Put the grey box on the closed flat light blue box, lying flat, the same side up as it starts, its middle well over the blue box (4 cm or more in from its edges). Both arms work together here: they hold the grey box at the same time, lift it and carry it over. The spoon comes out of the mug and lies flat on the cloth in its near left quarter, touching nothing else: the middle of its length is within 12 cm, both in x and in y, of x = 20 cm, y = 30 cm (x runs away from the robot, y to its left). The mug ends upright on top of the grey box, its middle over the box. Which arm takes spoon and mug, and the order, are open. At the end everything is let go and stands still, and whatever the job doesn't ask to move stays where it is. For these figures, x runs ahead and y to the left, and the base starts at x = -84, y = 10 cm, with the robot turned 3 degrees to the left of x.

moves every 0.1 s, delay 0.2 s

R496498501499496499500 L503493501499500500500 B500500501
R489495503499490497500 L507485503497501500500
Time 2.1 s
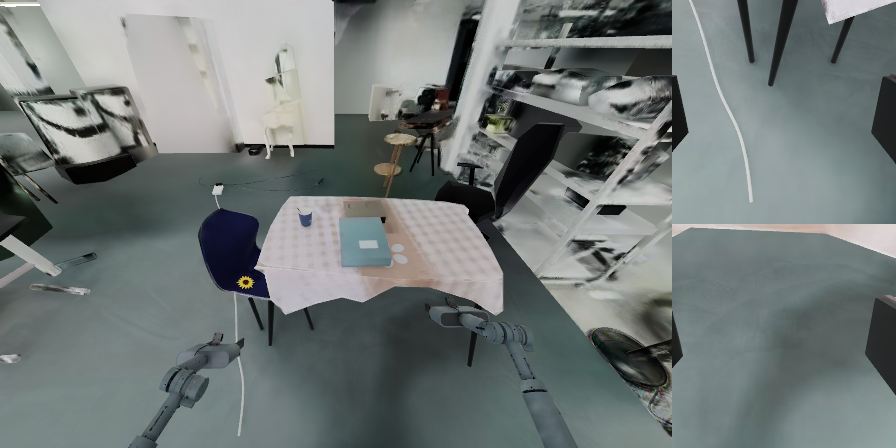C538 R605704376499572569600500501088e613653235 L404722350501578563600499500087e399654213 E500538

R480490507499481494500 L514469505494502501500
R472487509498473492500 L520454509492503501500
R470483511497470491500 L525444513492504500500
R469483511497469491500 L526442512490504501500
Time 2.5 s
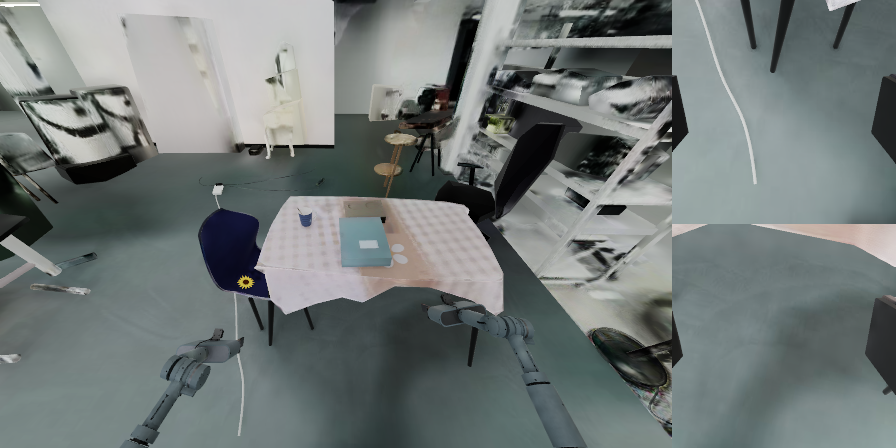C538 R599701377489575566597495522088e619652240 L406715350500583556600501499087e399655219 E500538

R468482512497468491500 L526440513490504501500
R468483511497469491500 L526439514491504501500
R468482512497469491500 L525440513491504501500
R467482512497468491500 L526440513490504501500
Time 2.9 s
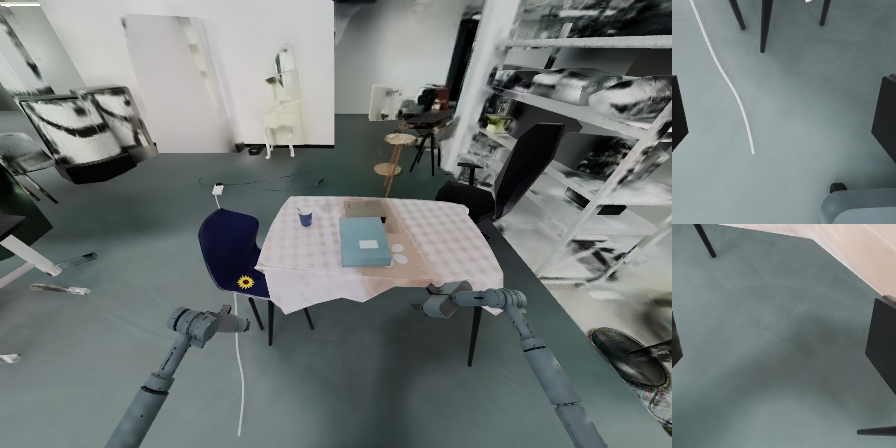C538 R586695381471581551575486564088e627645256 L416693353501591541600502494087e402653240 E500538

R468481513497468491500 L526439512490504501500
R467482512497469491500 L526439512490504501500
R467482512498470491500 L524443511491503500500
R468483511498470492500 L522447510492503500500e510462553
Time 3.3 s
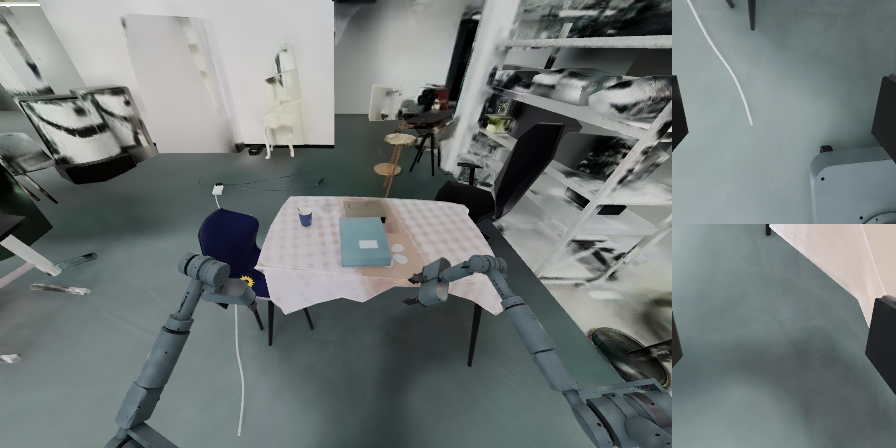C538 R573689384463588530535483592088e625636277 L426669357501597526599502489087e409644267 E500538

R477487509498479494500 L516462507494503501500e500471538
R484491507499488496500e476485521 L508475506497502501500
R490496503500494498500e484495508 L504488502
R494498502 L502495500
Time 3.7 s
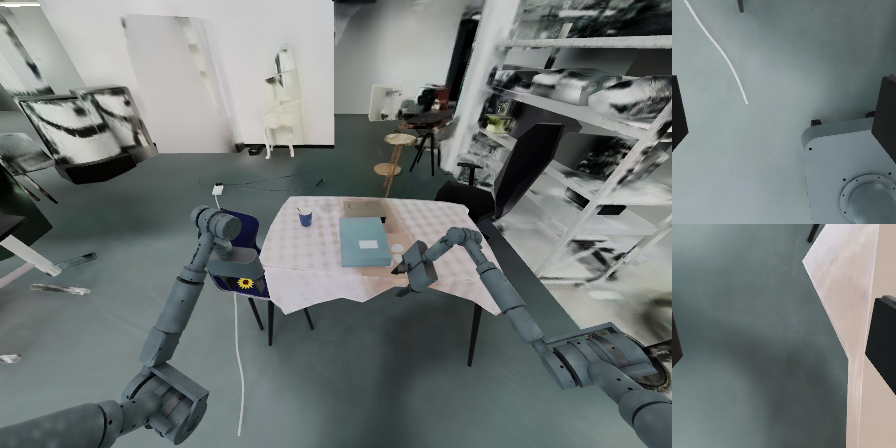C538 R562683387465592514498484599088e616625293 L434652360502599515599500485087e414632286 E500538

L500498499
hold
hold
hold
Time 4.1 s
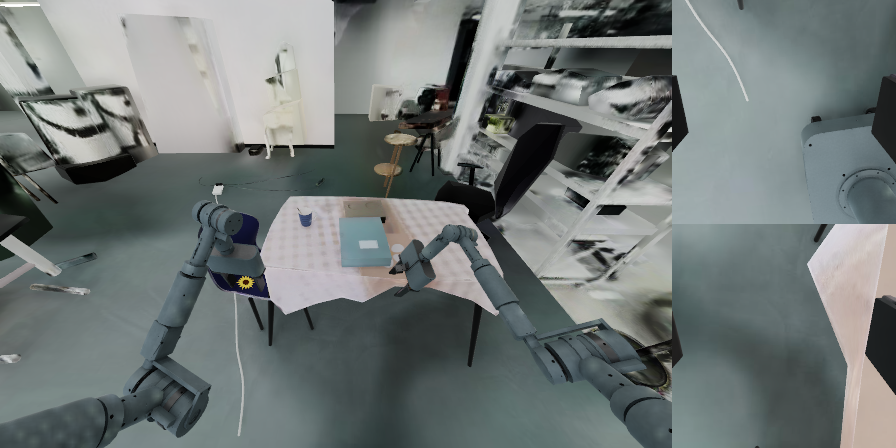C538 R561683387465593512495485599088e613624295 L434650361502599514599500484087e414630288 E500538

B505499500
B510499500
B515498500
B518497500
B519497500
B519496500
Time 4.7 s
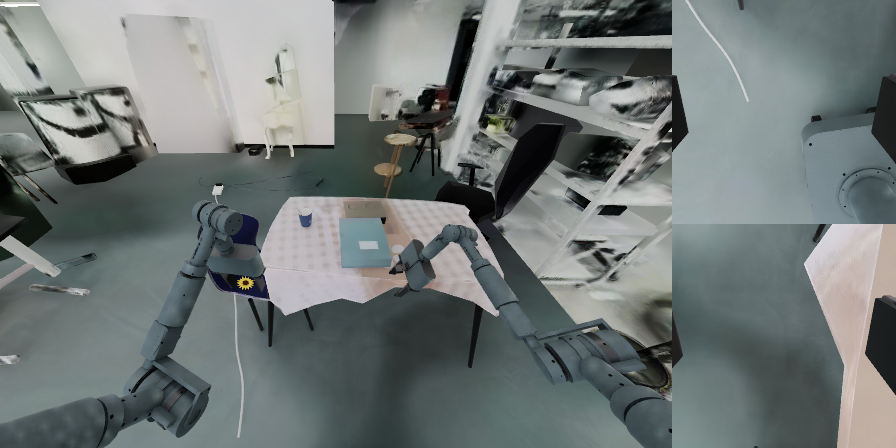C538 R561683387465593512495485599088e613624295 L434650361502599514599501484087e414630288 E500538

B519496500
B519496500
B520496500
B520496500
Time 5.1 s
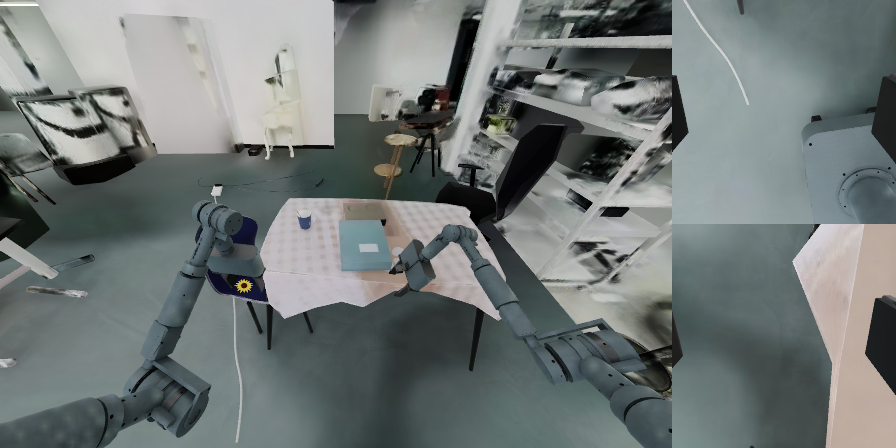C538 R561683387465593512495485599088e613624295 L434650361502599514599501484087e414630288 E500538

B520496500
B520496500
B519496500
B519496500
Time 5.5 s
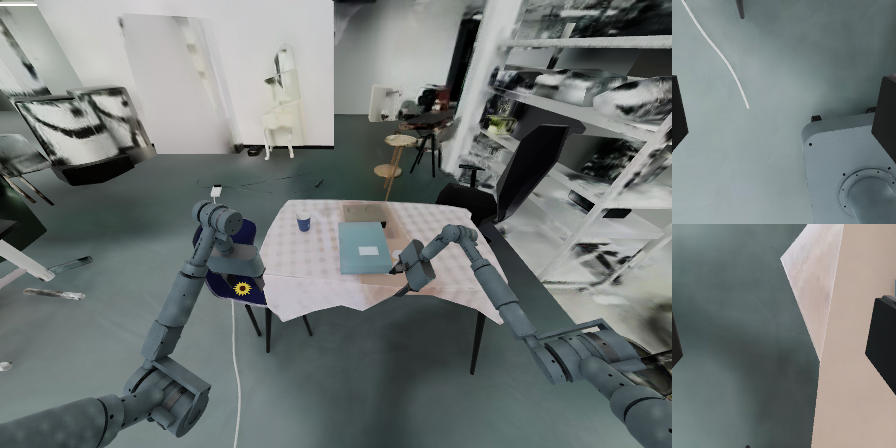C538 R561683387465593512495485599088e613624295 L434650361502599514599501484087e414630288 E500538

B519496500
B519496500
B520496500
B520496500
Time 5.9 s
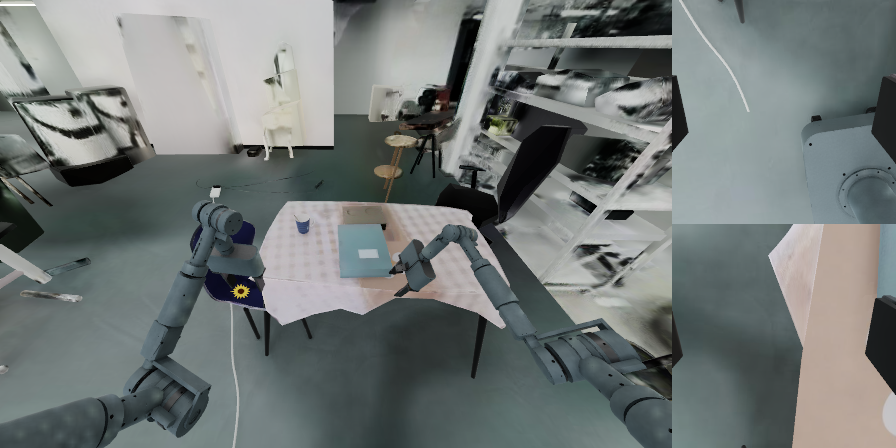C538 R561683387465593512495485599088e613624295 L434650361502599514599501484087e414630288 E500538

B520496500
B520496500
B519496500
B519496500
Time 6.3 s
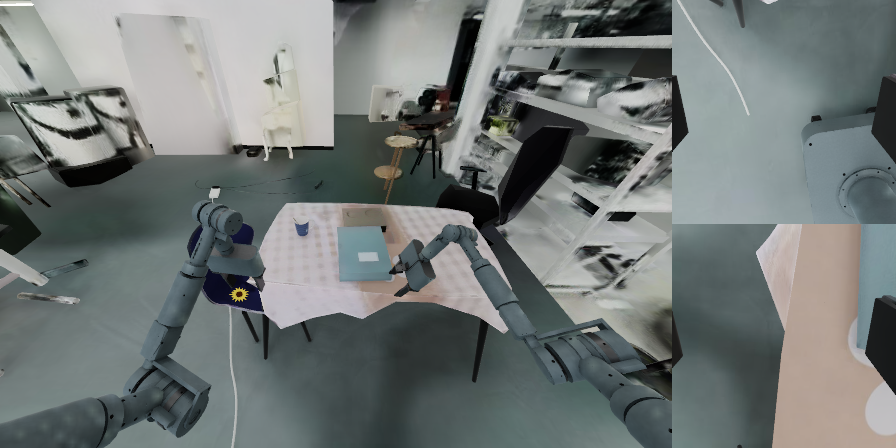C538 R561683387465593512495485599088e613624295 L434650361502599514599501484087e414630288 E500538

B519496500
B519496500
B520496500
B520496500
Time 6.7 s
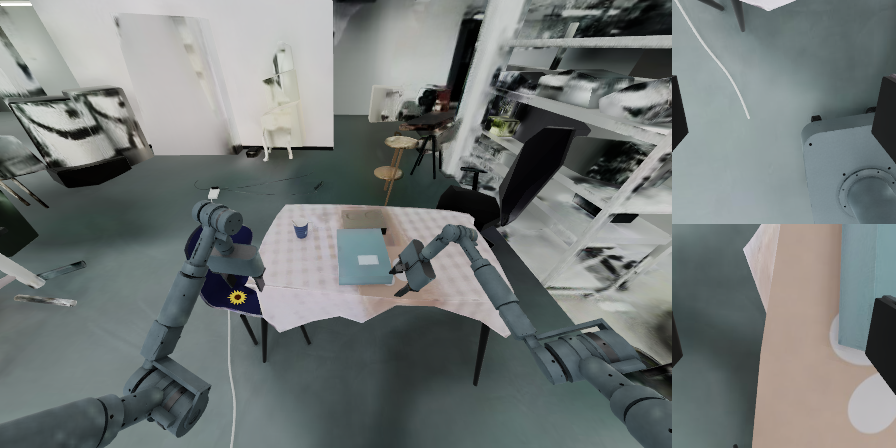C538 R561683387465593512495485599088e613624295 L434650361502599514599501484087e414630288 E500538

B520496500
B520496500
B519496500
B519496500
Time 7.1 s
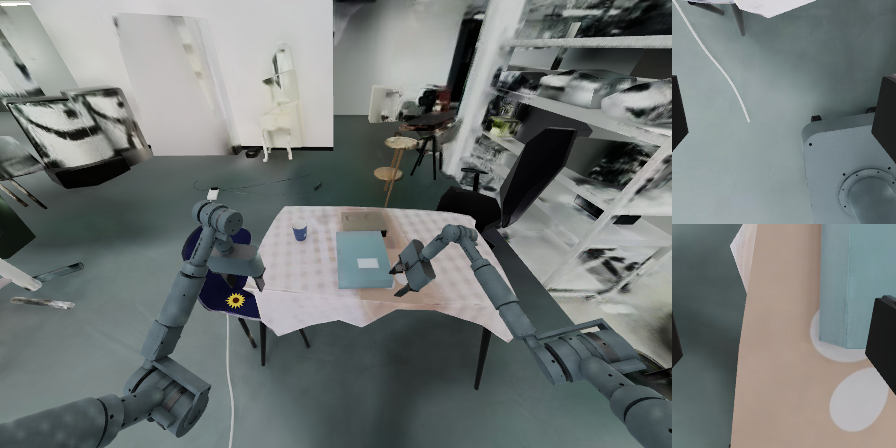C538 R561683387465593512495485599088e613624295 L434650361502599514599501484087e414630288 E500538

B519496500
B519496500
B520496500
B520496500
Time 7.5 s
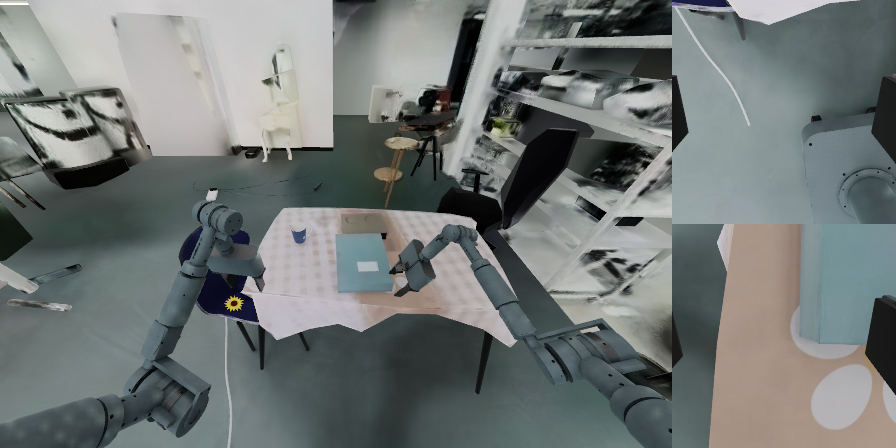C538 R561683387465593512495485599088e613624295 L434650361502599514599501484087e414630288 E500538

B520496500
B520496500
B519496500
B519496500
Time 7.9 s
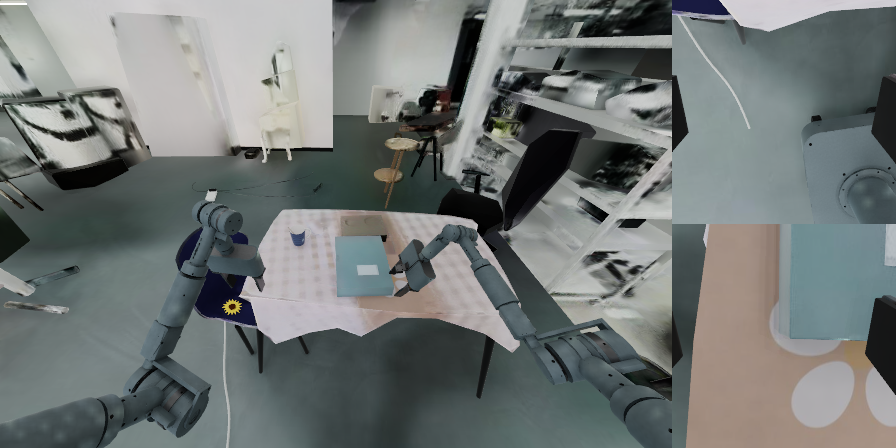C538 R561683387465593512495485599088e613624295 L434650361502599514599501484087e414630288 E500538

B519496500
B519497500
B520497500
B520496500
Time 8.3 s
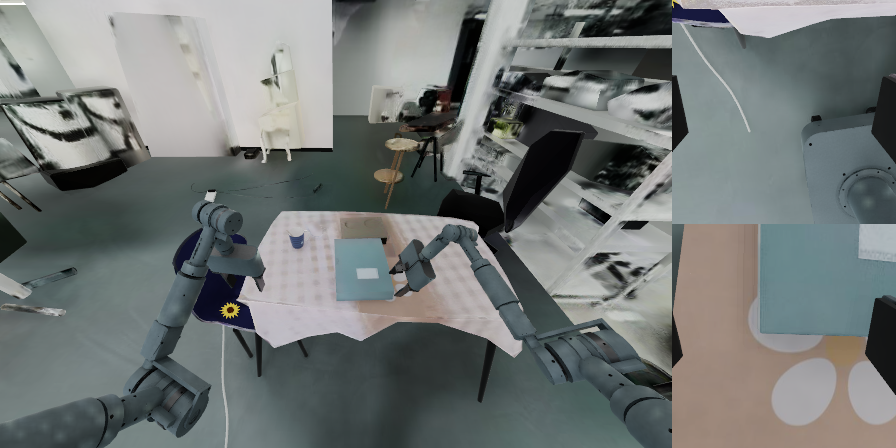C538 R561683387465593512495485599088e613624295 L434650361502599514599501484087e414630288 E500538

B520496500
B520496500
B519496500
B519496500
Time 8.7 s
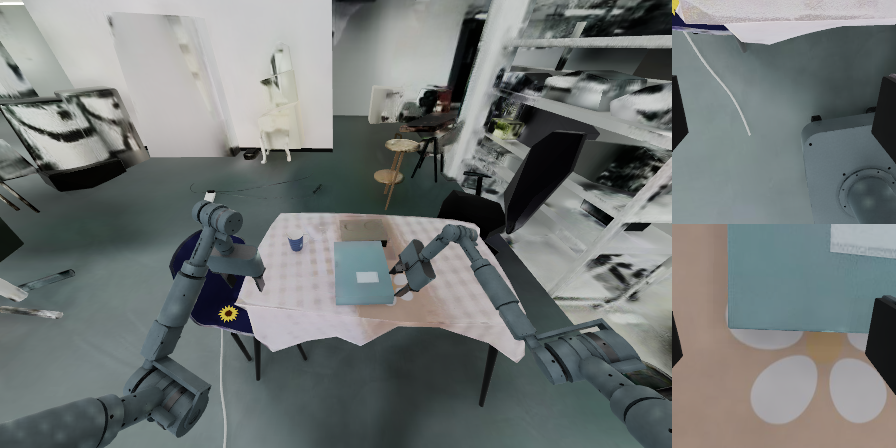C538 R561683387465593512495485599088e613624295 L434650361502599514599501484087e414630288 E500538

B519496500
B519496500
B520496500
B520496500
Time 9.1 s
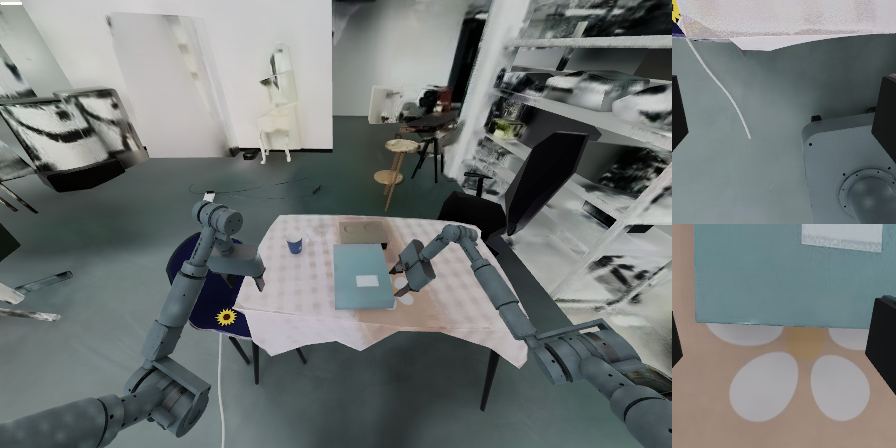C538 R561683387465593512495485599088e613624295 L434650361502599514599501484087e414630288 E500538

B520496500
B520496500
B519496500
B519496500
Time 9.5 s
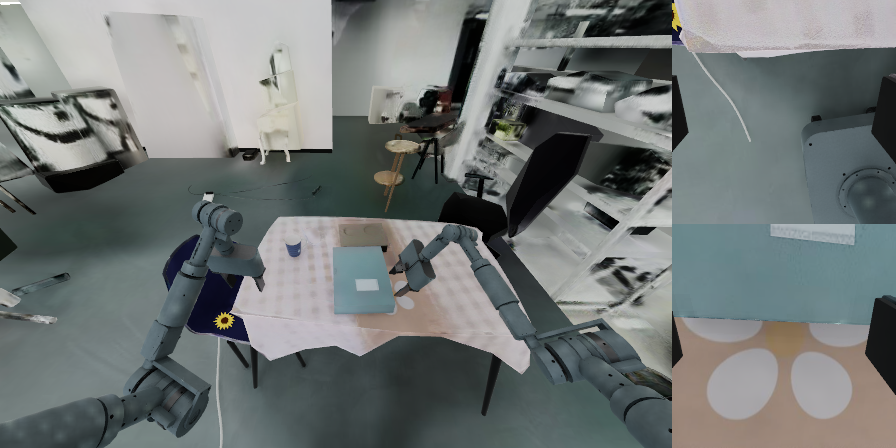C538 R561683387465593512495485599088e613624295 L434650361502599514599501484087e414630288 E500538

B519496500
B519496500
B520496500
B520496500
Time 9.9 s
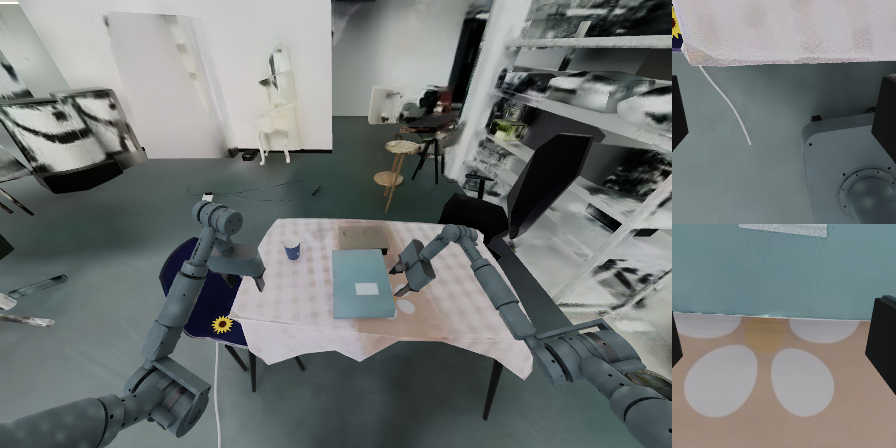C538 R561683387465593512495485599088e613624295 L434650361502599514599501484087e414630288 E500538

B520496500
B520496500
B519496500
B519496500
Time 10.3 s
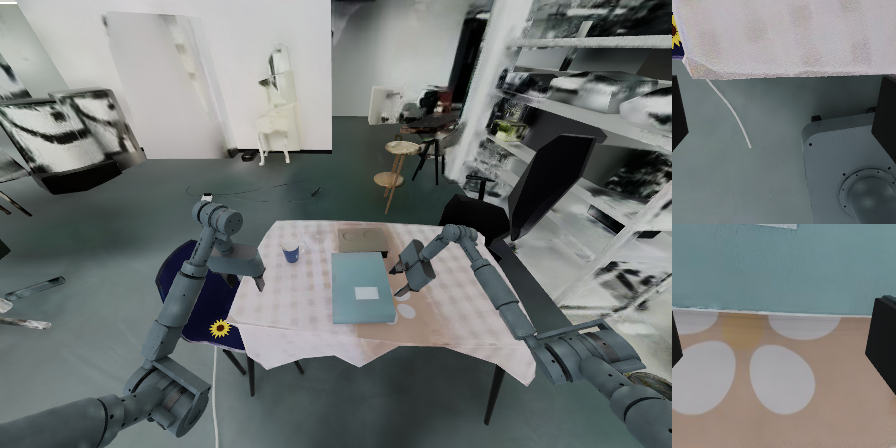C538 R561683387465593512495485599088e613624295 L434650361502599514599501484087e414630288 E500538

B519496500
B519496500
B519496500
B520496500
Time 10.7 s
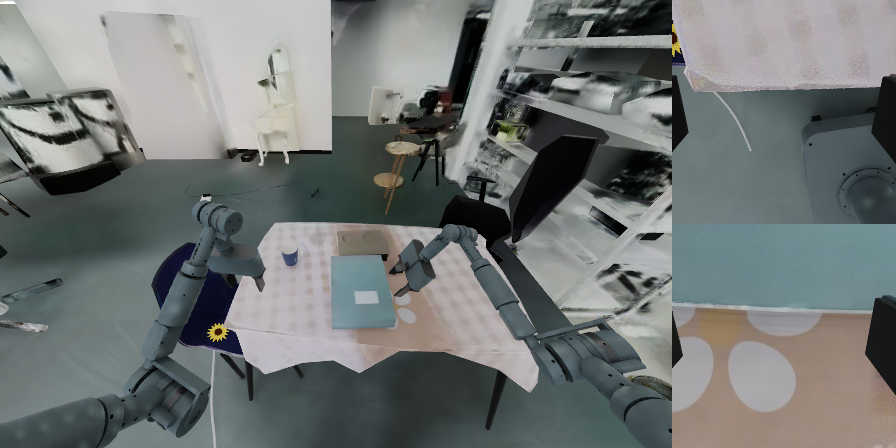C538 R561683387465593512495485599088e613624295 L434650361502599514599501484087e414630288 E500538

B520496500
B520496500
B520496500
B519496500
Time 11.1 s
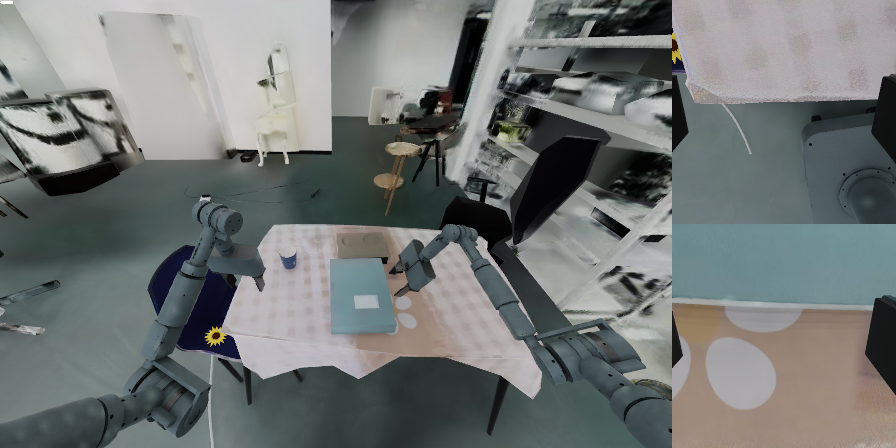C538 R561683387465593512495485599088e613624295 L434650361502599514599501484087e414630288 E500538

B519496500
B519496500
B519496500
B520496500
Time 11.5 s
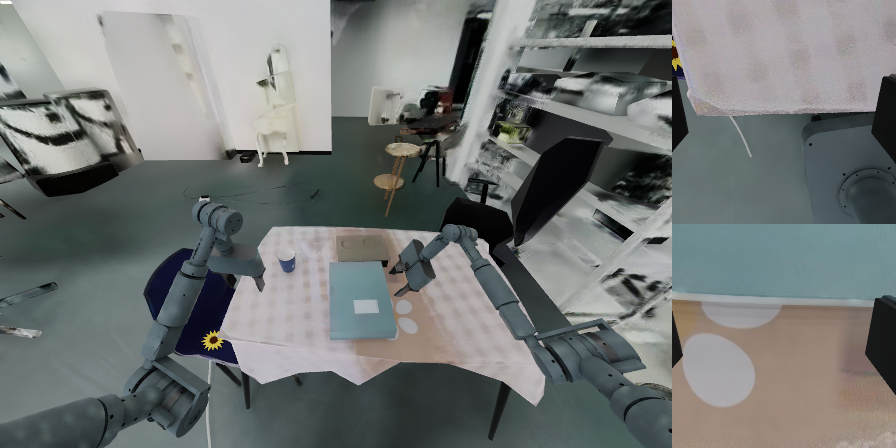C538 R561683387465593512495485599088e613624295 L434650361502599514599501484087e414630288 E500538

B520496500
B520496500
B520496500
B519497500
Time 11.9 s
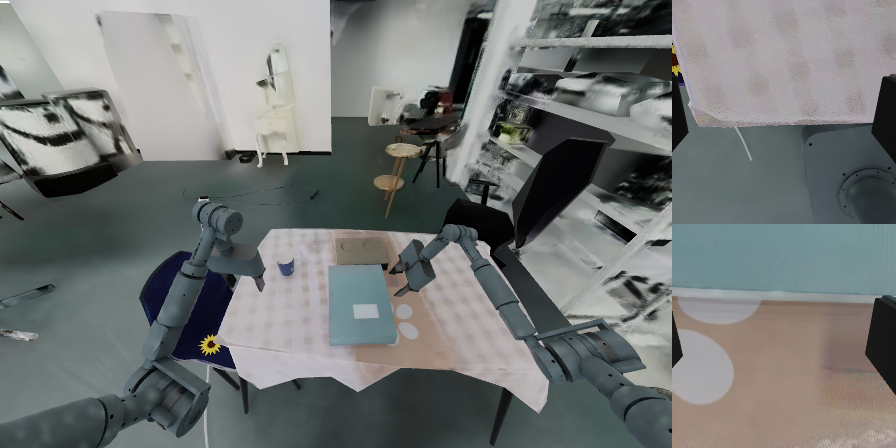C538 R561683387465593512495485599088e613624295 L434650361502599514599501484087e414630288 E500538

B519497500
B519496500
B519496500
B520496500
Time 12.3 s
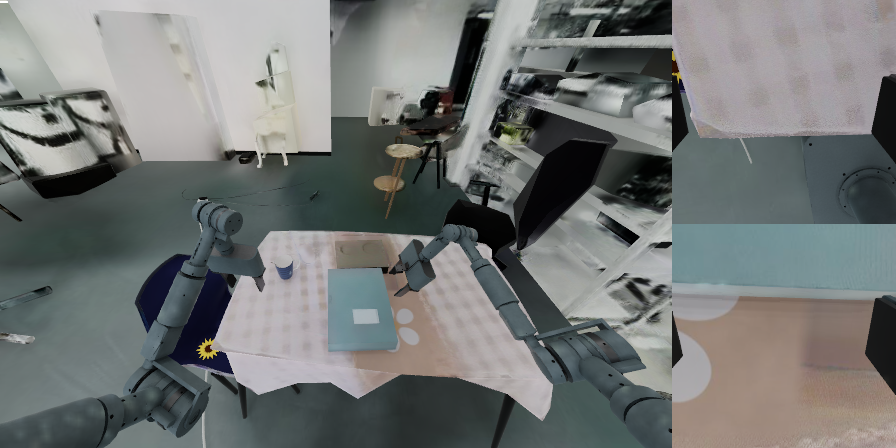C538 R561683387465593512495485599088e613624295 L434650361502599514599501484087e414630288 E500538

B520496500
B520496500
B520496500
B519496500
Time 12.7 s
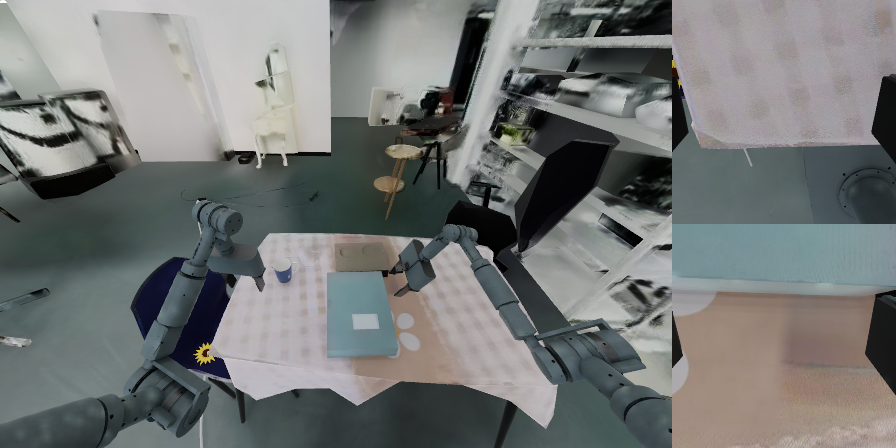C538 R561683387465593512495485599088e613624295 L434650361502599514599501484087e414630288 E500538

B519496500
B519496500
B519496500
B520496500
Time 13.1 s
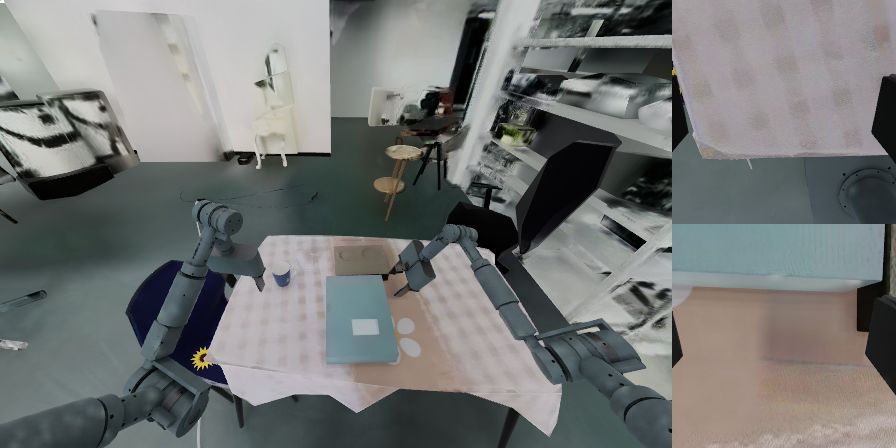C538 R561683387465593512495485599088e613624295 L434650361502599514599501484087e414630288 E500538

B520496500
B520496500
B520496500
B519496500
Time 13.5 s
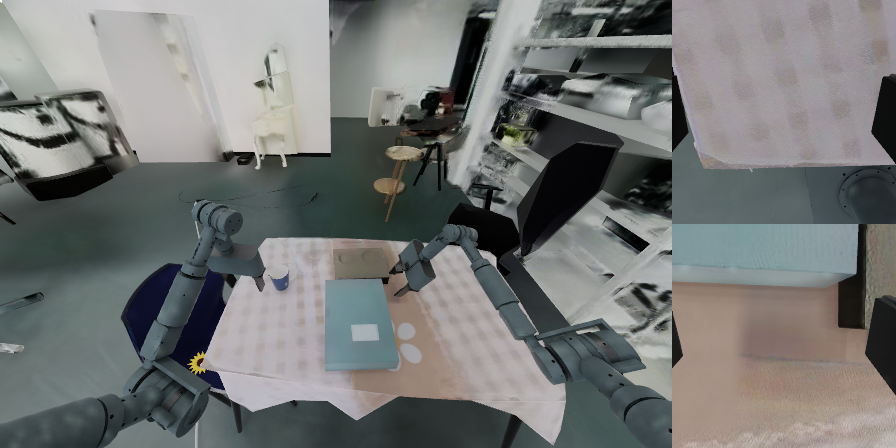C538 R561683387465593512495485599088e613624295 L434650361502599514599501484087e414630288 E500538

B519496500
B519496500
B519496500
B520496500
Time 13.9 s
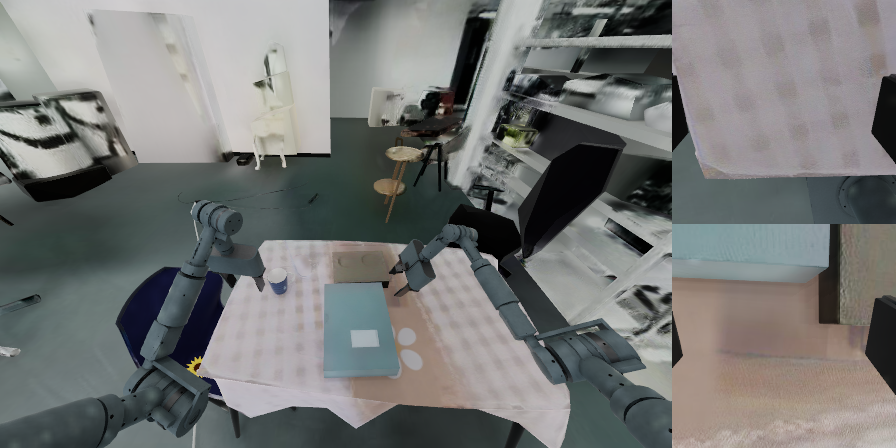C538 R561683387465593512495485599088e613624295 L434650361502599514599501484087e414630288 E500538

B520496500
B520496500
B519496500
B519496500
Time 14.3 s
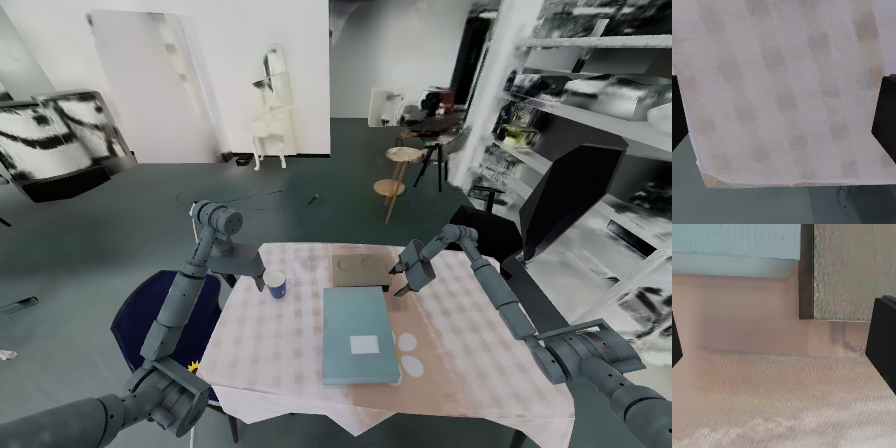C538 R561683387465593512495485599088e613624295 L434650361502599514599501484087e414630288 E500538

B519496500
B519496500
B520496500
B520496500
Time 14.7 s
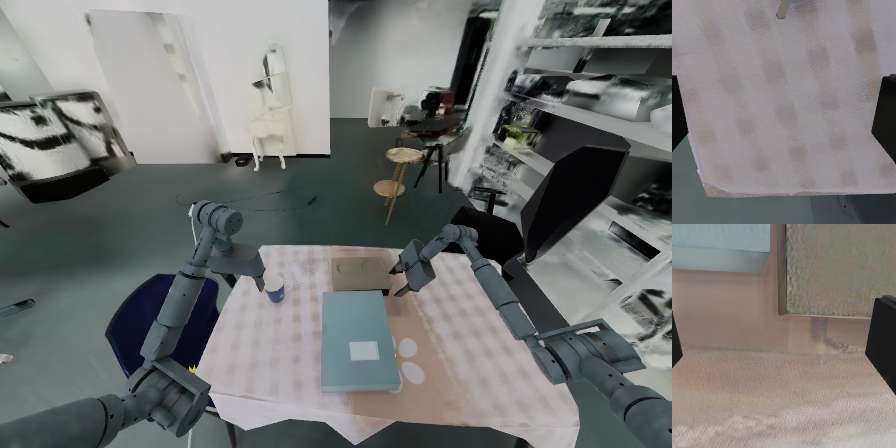C538 R561683387465593512495485599088e613624295 L434650361502599514599501484087e414630288 E500538

B520496500
B520496500
B519496500
B519496500
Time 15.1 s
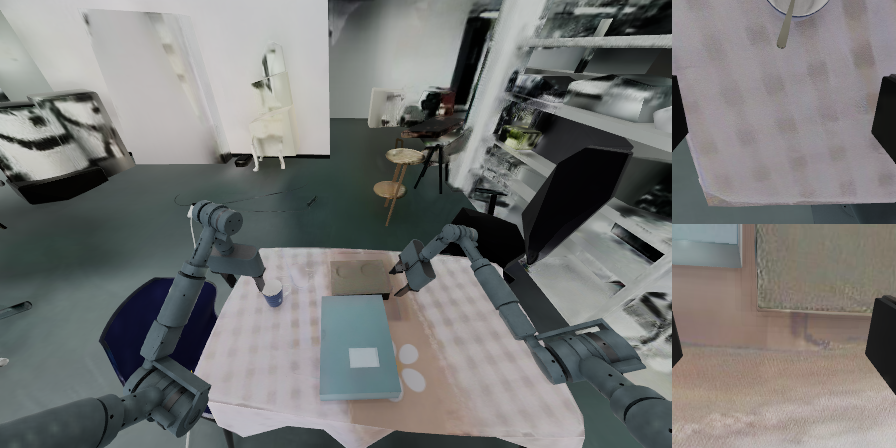C538 R561683387465593512495485599088e613624295 L434650361502599514599501484087e414630288 E500538

B519496500
B519496500
B520496500
B520496500
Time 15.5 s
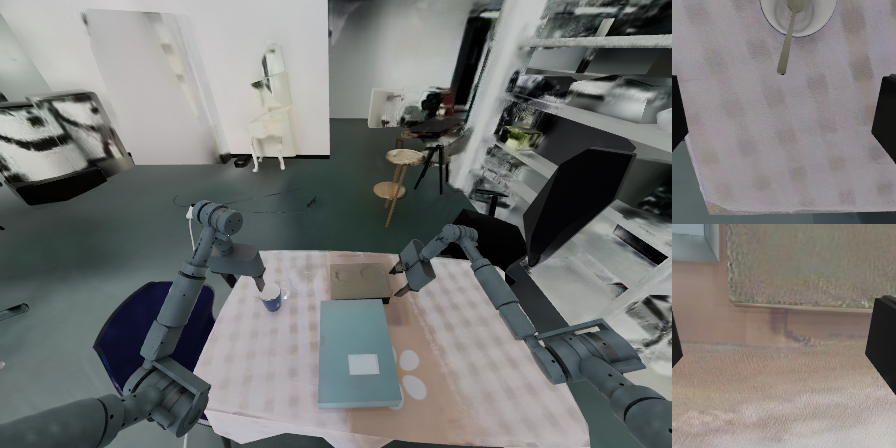C538 R561683387465593512495485599088e613624295 L434650361502599514599501484087e414630288 E500538

B520496500
B519496500
B519496500
B519496500
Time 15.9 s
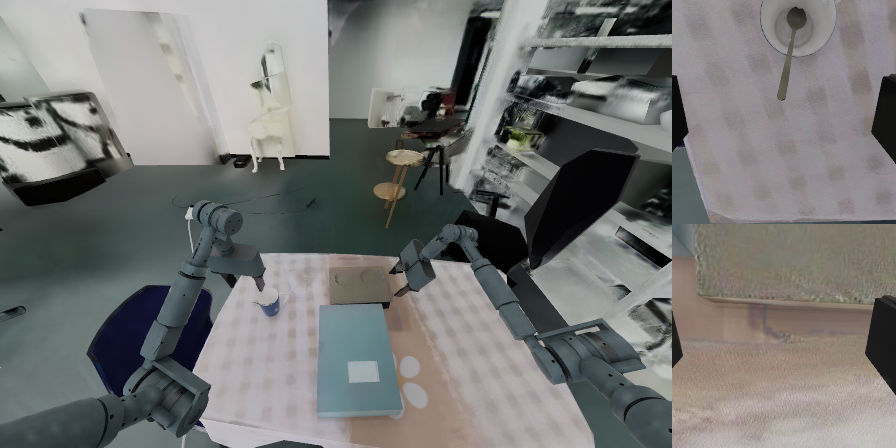C538 R561683387465593512495485599088e613624295 L434650361502599514599501484087e414630288 E500538

B519496500
B520496500
B515497500
B510498500
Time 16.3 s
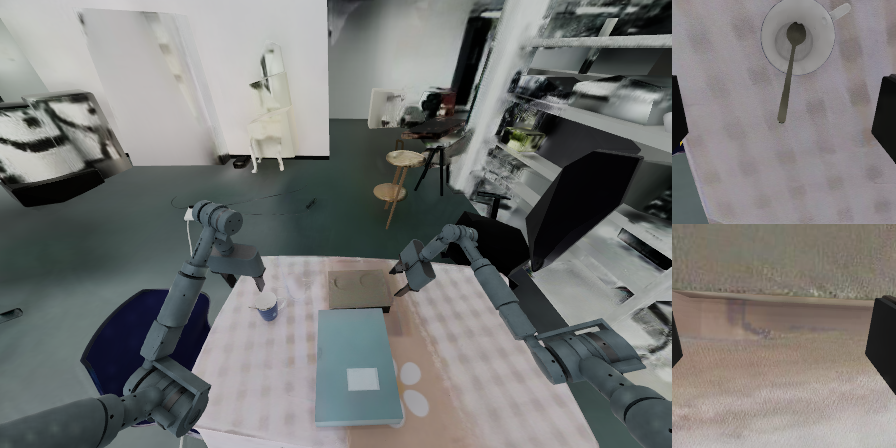C538 R561683387465593512495485599088e613624295 L434650361502599514599501484087e414630287 E500538

B505499500
hold
hold
hold
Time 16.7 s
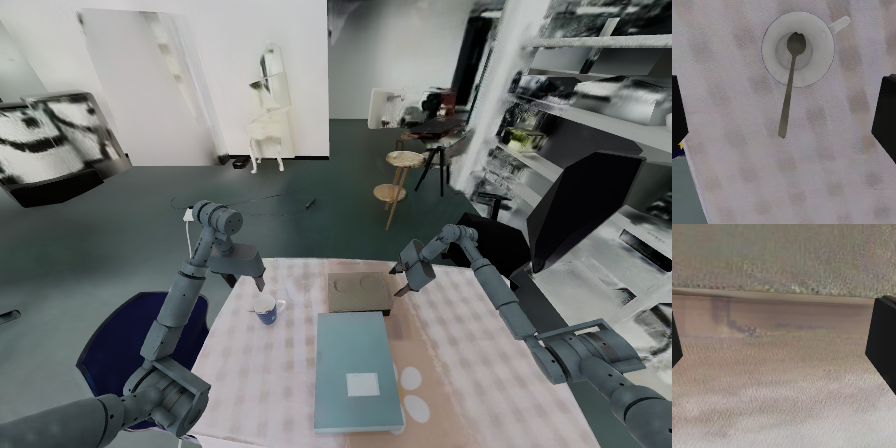C538 R561683387465593512495485599088e613624295 L434650361502599514599501484087e414630288 E500538

L500506497498503501460
L500511493495506502460
L499521486491511502470
L498529481488515503489e484501501
L498525484490511503495e484500502
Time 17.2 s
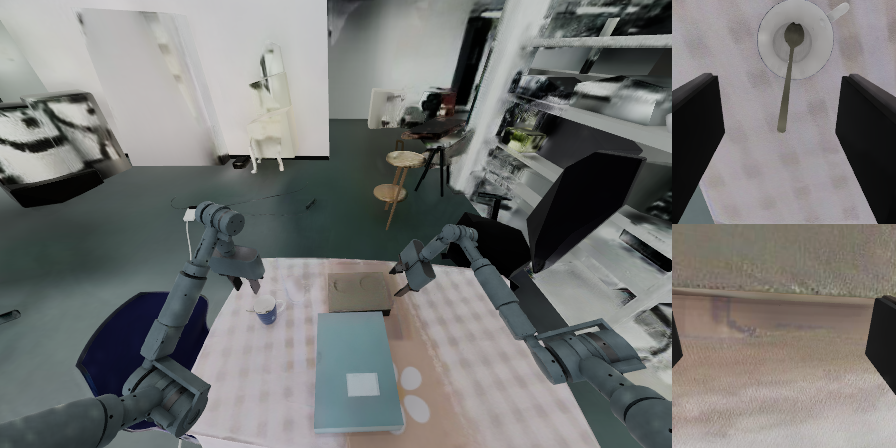C538 R561683387465593512495485599088e613624295 L435653358502600509597501477050e413630288 E500538

L498516490493507503500
L500507495496504501500
L500502499
hold
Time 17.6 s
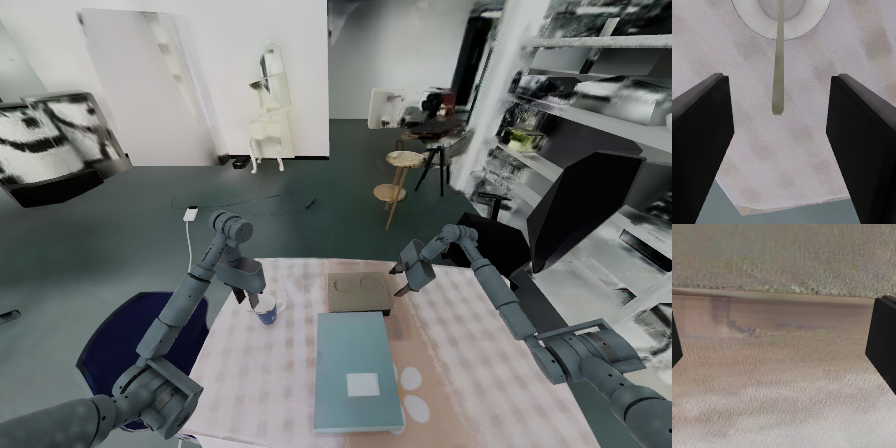C538 R561683387465593512495485599088e613624295 L434662353498600496593500463043e409630288 E500538

hold
L499506500501500500489
L499513500501500500489
L498523499
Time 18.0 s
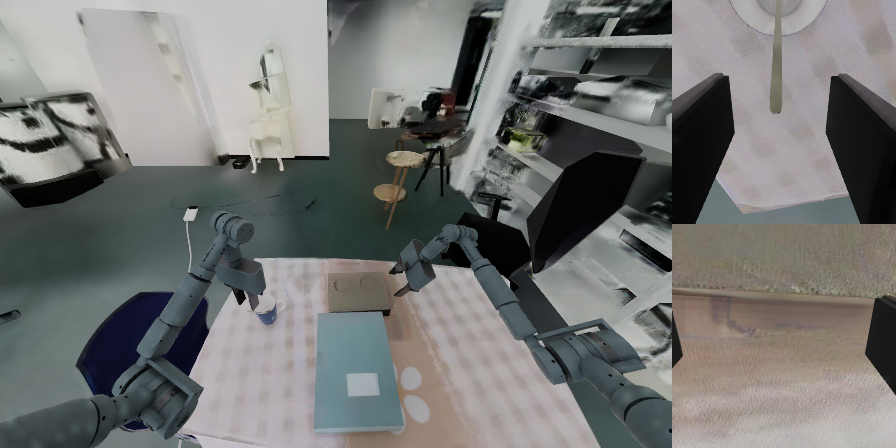C538 R561683387465593512495485599088e613624295 L434663352498600495593500463040e409631287 E500538

L497529499
L497525498
L498518498
L499509499499500500467
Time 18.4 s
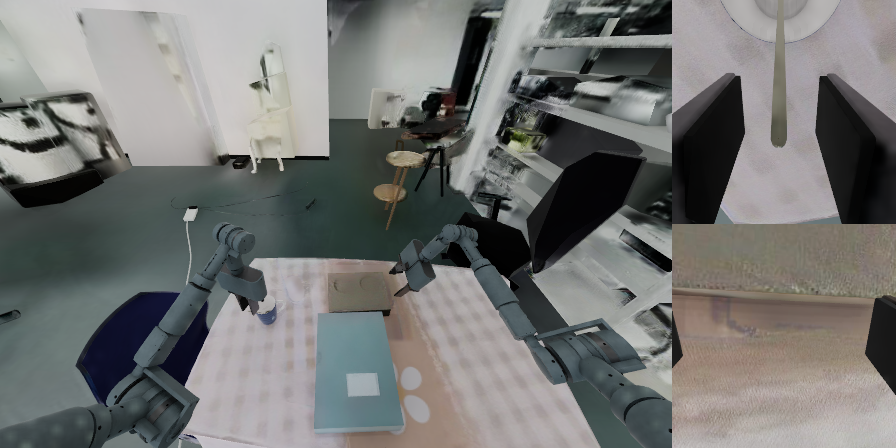C538 R561683387465593512495485599088e613624295 L434671352499600496593500463033e407633284 E500538

L499503500499500500467e495499501
L500500500500500500484
L499500500500500501494
L500500500500500500494
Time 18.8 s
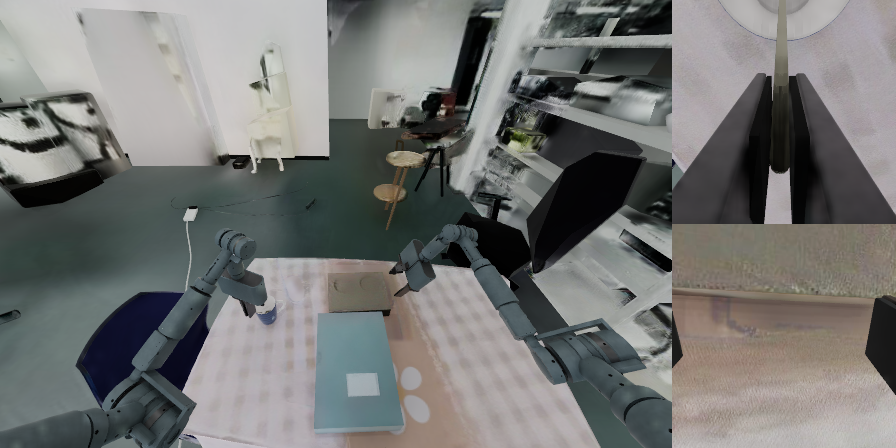C538 R561683387465593512495485599088e613624295 L433675352498600495593499462006e406634283 E500538

L500500500500500500494
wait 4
L496492499502503499495
L492484497503506498494
L484471494506512496494
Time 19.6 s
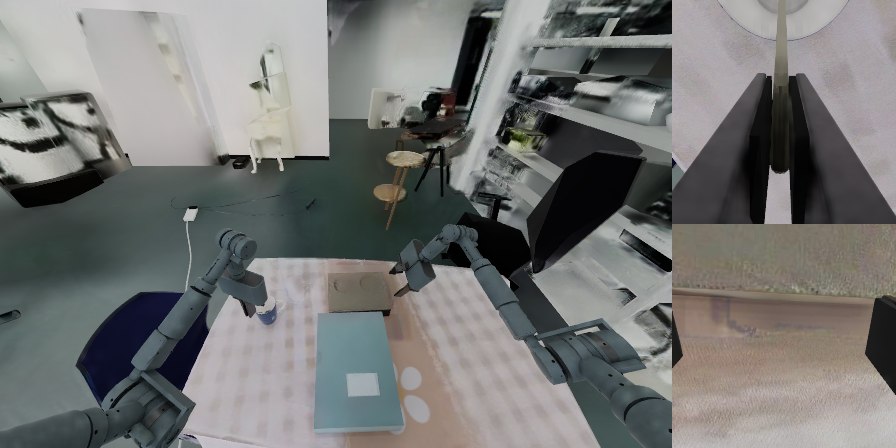C538 R561683387465593512495485599088e613624295 L433675352498600495592500462006e404634283 E500538

L479461491508517495494
L476459491509517495495
L477460491509517494494
L484477491509517492494
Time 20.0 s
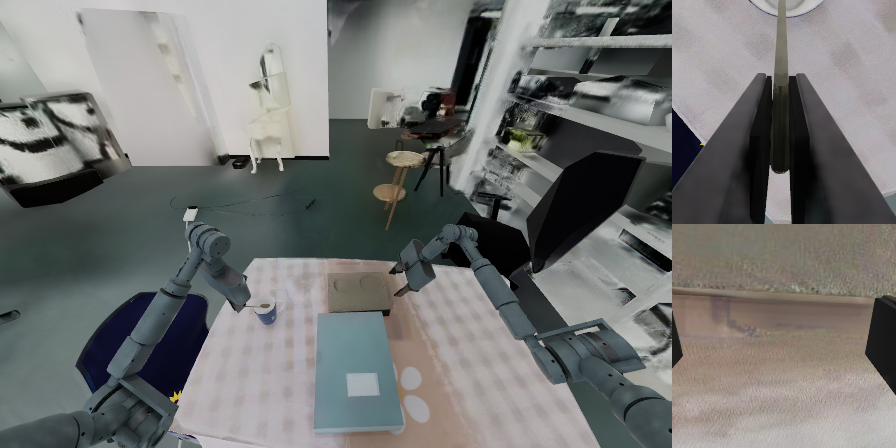C538 R561683387465593512495485599088e613624295 L427662349504600504583499444006e396635281 E500538

L490494492510516490494
L497515489510519487494
L501527487511521484494
L506542484510521483494
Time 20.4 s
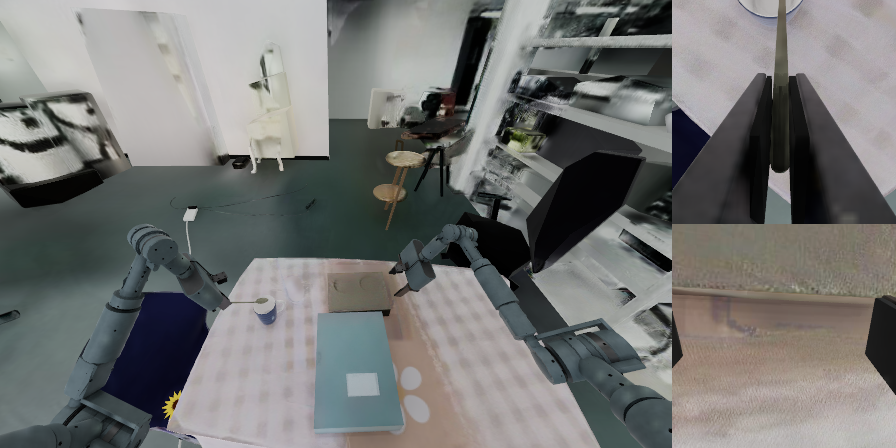C538 R561683387465593512495485599088e613624295 L422654346521596516564499423006e385638272 E500538

L511553484509520482494
L516559484506517482494
L519563486504514483494
L521561488503513484494
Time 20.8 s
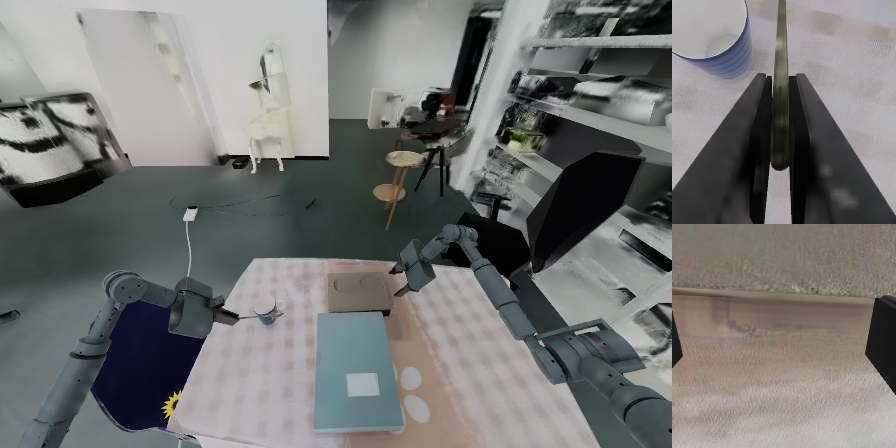C538 R561683387465593512495485599088e613624295 L427671341551584520536501407006e378646250 E500538

L520558488502513485494
L514543492502509489495
L507529496501504494494
L504519499500502497494
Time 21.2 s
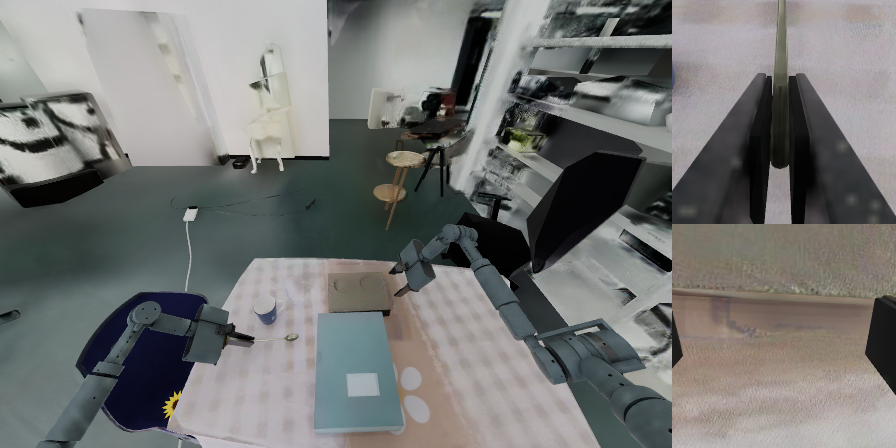C538 R561683387465593512495485599088e613624295 L435696336571569512517500401006e379649240 E500538

L501515499
L500507500
hold
hold
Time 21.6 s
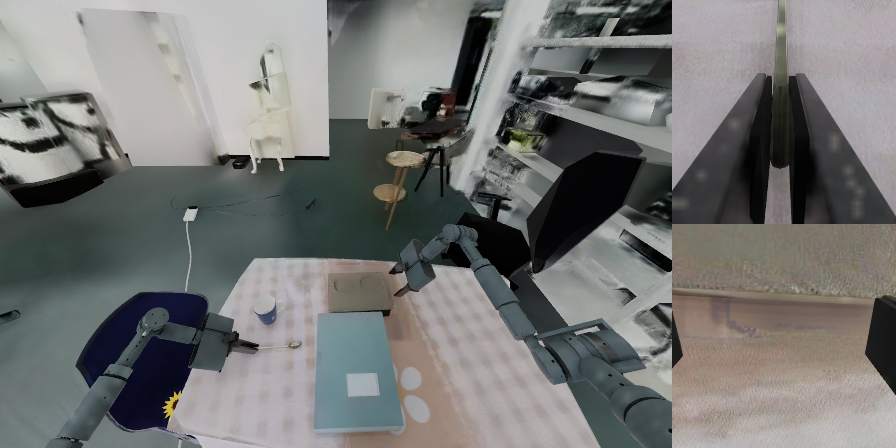C538 R561683387465593512495485599088e613624295 L436704336574566510514500401006e380649240 E500538

hold
L500500500500500500514
L500500500500500500514
L500500500500500500507
